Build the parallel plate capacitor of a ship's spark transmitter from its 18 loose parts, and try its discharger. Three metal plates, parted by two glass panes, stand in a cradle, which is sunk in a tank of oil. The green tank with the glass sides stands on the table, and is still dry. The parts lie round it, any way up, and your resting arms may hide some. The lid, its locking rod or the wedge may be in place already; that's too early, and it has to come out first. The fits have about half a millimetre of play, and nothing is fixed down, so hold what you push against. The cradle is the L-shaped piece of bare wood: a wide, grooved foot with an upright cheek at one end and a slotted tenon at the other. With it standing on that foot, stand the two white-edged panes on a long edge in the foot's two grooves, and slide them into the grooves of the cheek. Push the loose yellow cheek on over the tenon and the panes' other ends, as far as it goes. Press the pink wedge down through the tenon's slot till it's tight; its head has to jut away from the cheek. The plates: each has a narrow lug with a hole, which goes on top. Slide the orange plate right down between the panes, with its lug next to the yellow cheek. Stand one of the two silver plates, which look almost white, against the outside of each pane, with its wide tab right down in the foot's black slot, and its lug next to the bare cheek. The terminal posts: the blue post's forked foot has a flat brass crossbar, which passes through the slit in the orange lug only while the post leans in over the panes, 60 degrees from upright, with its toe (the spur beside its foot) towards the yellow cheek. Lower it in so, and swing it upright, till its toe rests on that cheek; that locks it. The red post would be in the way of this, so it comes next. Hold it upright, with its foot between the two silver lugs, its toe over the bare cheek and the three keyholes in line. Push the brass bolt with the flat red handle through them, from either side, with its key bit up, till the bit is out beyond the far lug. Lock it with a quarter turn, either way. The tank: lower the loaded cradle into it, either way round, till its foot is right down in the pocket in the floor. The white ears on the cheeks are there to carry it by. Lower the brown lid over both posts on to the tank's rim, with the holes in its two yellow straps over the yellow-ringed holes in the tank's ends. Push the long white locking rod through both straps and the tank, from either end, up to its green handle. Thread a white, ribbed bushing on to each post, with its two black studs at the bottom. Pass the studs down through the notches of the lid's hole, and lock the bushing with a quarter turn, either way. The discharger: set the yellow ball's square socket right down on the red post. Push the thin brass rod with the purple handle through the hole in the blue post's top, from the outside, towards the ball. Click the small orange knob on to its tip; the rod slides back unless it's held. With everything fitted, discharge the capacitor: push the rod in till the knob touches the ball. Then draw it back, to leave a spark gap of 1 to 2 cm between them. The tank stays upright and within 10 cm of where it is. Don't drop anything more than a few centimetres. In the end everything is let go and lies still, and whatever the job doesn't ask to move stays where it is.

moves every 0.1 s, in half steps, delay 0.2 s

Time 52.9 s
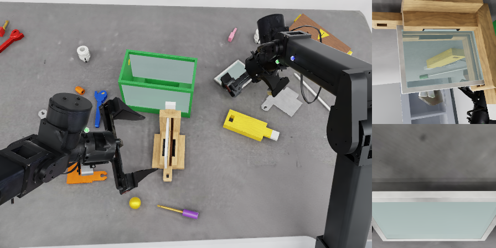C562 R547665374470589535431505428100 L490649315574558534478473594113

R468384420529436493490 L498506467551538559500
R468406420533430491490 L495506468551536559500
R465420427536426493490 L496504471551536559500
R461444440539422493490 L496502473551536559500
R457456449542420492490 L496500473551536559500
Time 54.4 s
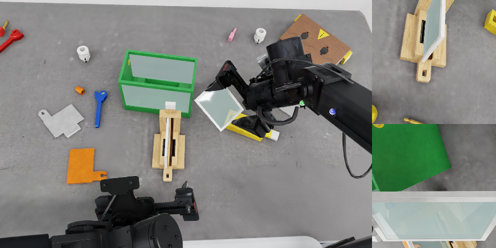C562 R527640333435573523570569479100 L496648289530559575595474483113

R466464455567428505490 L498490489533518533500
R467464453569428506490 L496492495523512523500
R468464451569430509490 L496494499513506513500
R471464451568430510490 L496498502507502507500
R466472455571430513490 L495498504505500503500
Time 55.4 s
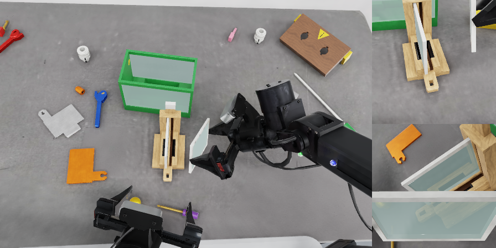C562 R514647311420559506527528592100 L497647286530549582595497467113

R443512498551458521490
R452502499540468520490
R466488503525480517490
R475478505516486516490
R481470504510492514490
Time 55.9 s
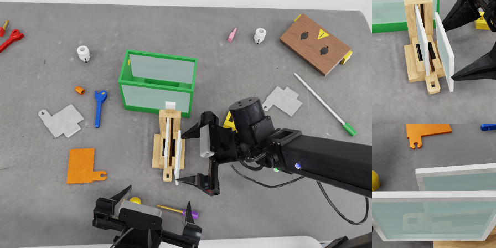C562 R506657309417556502504503600100 L496647286529549582595498467113

R483466500507492515490
R484466501507492515490
R484466501507492515490
R486466500505492513490
R486466500505492513490
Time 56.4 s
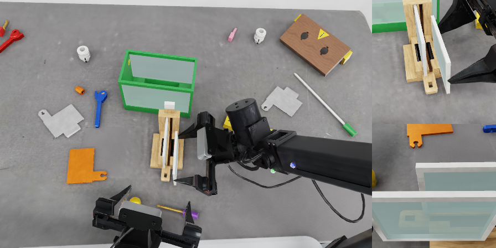C562 R506658310417555502503502600100 L496647286529549582595498467113

R488470499505494511490
R493480500504496508490
R497490501
hold
hold
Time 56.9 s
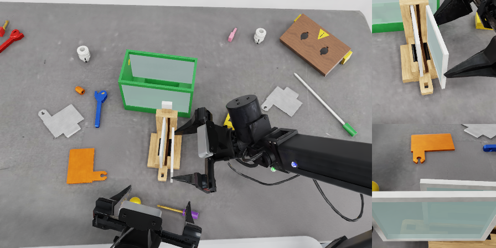C562 R504654310413550500500499600100 L496647286529549582595498467113

hold
R496502502498504499490
R491502503498506499490
R485500507498508499490
R486502510500510500490
R492502509500508500490
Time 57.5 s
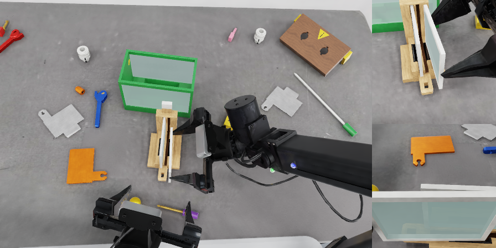C562 R502653310413550501501499600100 L496647286529549582595498467113

R498504506
R502506504
R501506503
R501504503
R501504503
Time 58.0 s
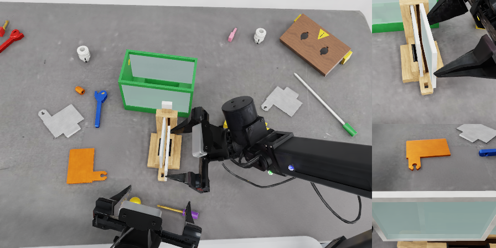C562 R501653310413549504503499600100 L496647286529549582595498467113

R501504503
hold
hold
hold
hold
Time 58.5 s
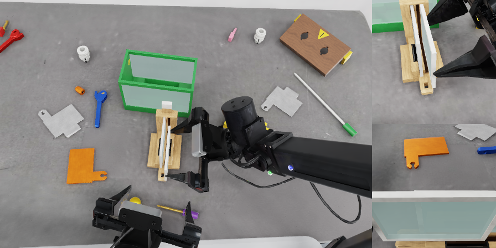C562 R501654311413550504505499600100 L496647286529549582595498467113

R498502503
R497506508
R495506511
R495502511501502498490
R497500508
R499500504
R500504500
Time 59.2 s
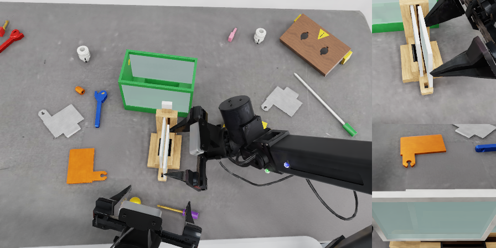C562 R501655313414550505505499600100 L496647286529549582595498467113

R500506500
R499510502
R499514502
R500510500
R500508500
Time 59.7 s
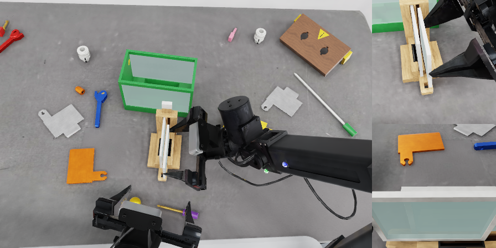C562 R500657313414550505506499600100 L496647286529549582595498467113

R500510500
R500508500
hold
hold
hold
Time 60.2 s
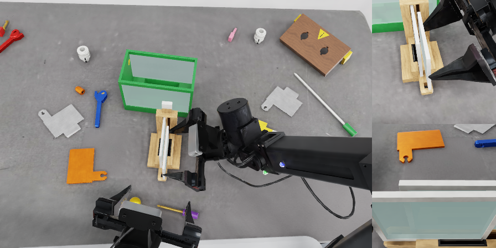C562 R500658313414550505505499600100 L496647286529549582595498467113

R502502501500500500514
R502502501500500500509
R501502498500500500506
hold
hold
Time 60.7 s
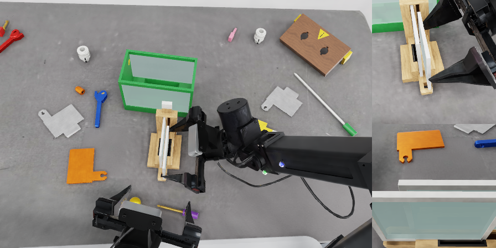C562 R500658313414550505505499600108 L496647286529549582595498467113

hold
R504496501500506500505
R507494500500514500505
R512486501500526500505
R513482502499536502500
R517480504499540502500
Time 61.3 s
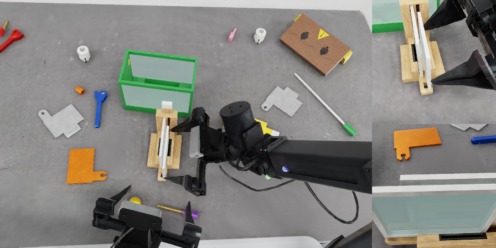C562 R502658312415551512513499599113 L496647286529549582595498467113

R517480507499540502500
R514484512499530502500
R510490517501520503500
R505494518499510502500
R502494518
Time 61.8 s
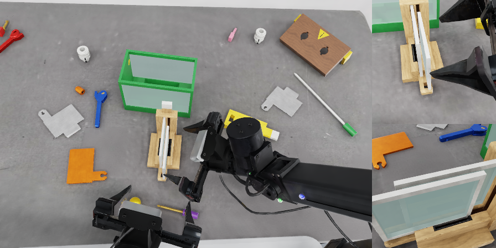C562 R505654312420551533537499593114 L496647286529549582595498467113

R499496516
R500498510
R502500508
R501500506
R500498500
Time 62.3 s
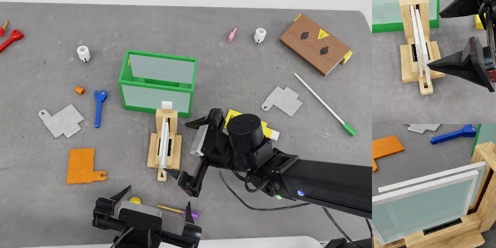C562 R505654315420550533538499592114 L496647286529549582595498467113

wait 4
R501500506
R502500508
R499500512
R500500514
R500500510
R500500510
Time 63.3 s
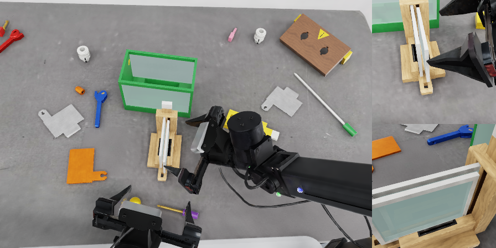C562 R505654316420550534539499592114 L496647286529549582595498467113

R500500514
R499502512
R502502508
R500502507
R498500506
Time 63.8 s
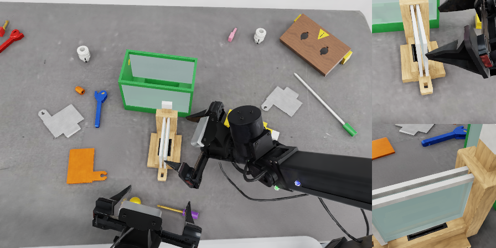C562 R505654319421550534539499592114 L496647286529549582595498467113

R499500504
R502500504
R501500506
R501500506
R501500506
hold
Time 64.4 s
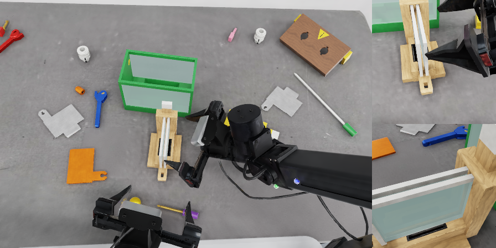C562 R505654319420550533538500593114 L496647286529549582595498467113

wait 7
R504496498
R507494493
R522484489
R533474484
R559480492496496495483
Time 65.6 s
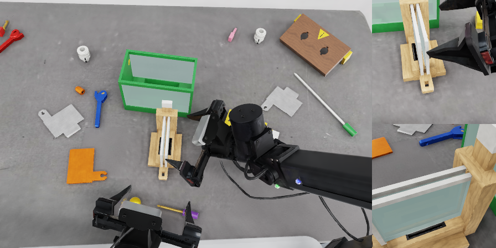C562 R507652319421551535540498592114 L496647286529549582595498467113

R577494494492492490483
R599516507489490485475
R610528517487488484483
R616536521485488483481
R615536520486486485488
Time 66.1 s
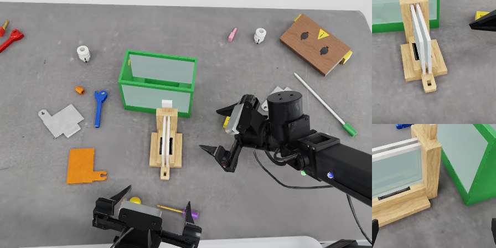C562 R529651326428559537543496590083 L496647286529549582595498467113

R601530516488486489494
R588526509488486492500
R555516501491488499500
R532508495493490503500
R505500489495492507500
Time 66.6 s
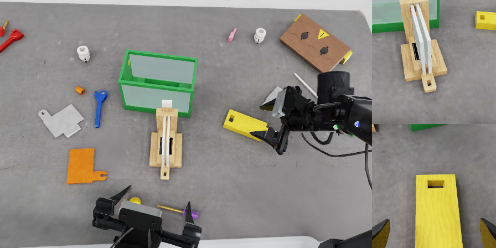C562 R556658335436571530540497592072 L496647286529549582595498467113

R490496486494492508500
R483494486496494509500
R482494488496496509500
R482494488496496509500
R484494489496496509500
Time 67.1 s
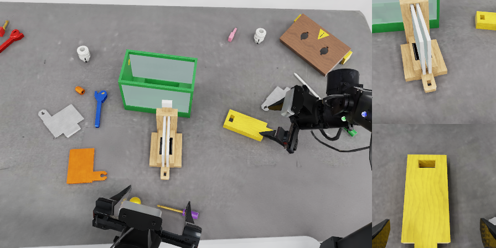C562 R558659335437572528537497593072 L496647286529549582595498467113

R488496489497498508500
R493496493
R497498498
hold
hold
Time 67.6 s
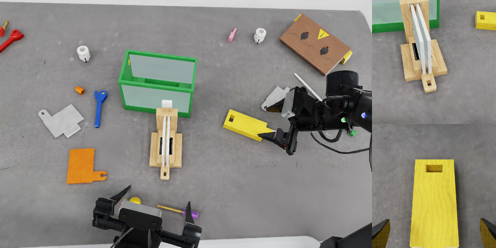C562 R557658334433570526536500593072 L496647286529549582595498467113

hold
R489510505
R480522508
R471534514
R471538517
R478534519
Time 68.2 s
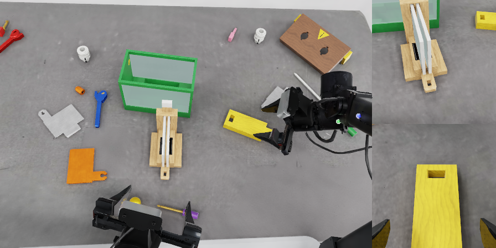C562 R552662335432569525536501593072 L496647286529549582595498467113

R488524514
R492520512
R492520509
R492522509
R493518507
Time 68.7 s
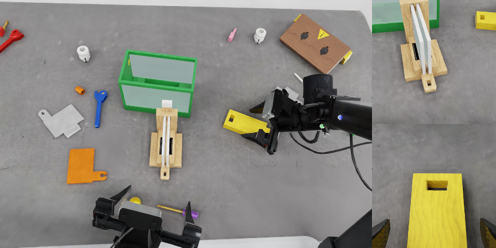C562 R548666337432569526536501593072 L496647286529549582595498467113

R495516507
R495516507
R494518508
R495516507
R499510504499502497460
